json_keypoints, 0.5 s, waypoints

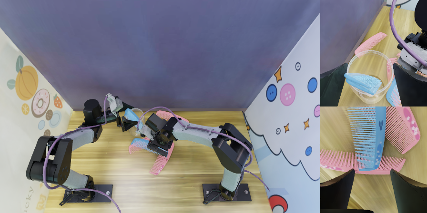R 202 -33 41, 9 22 -97, 92 -38 0, 67. L 322 112 163, 33 -94 -9, -94 -33 1, 85. Camera -143 2 951, 55 -1 -84, -1 -100 1
{"right": {"points": [191.1, -60.1, 157.2, 161.7, -16.5, 40.9, 242.2, -49.9, 40.7]}, "left": {"points": [282.9, 224.7, 173.7, 273.0, 94.5, 163.8, 371.8, 129.2, 162.3]}}

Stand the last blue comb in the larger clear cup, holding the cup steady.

{"right": {"points": [187.5, -52.5, 147.7, 156.5, -9.4, 31.4, 238.6, -41.2, 31.1]}, "left": {"points": [283.4, 226.2, 173.3, 280.5, 97.9, 163.1, 367.8, 129.7, 161.8]}}
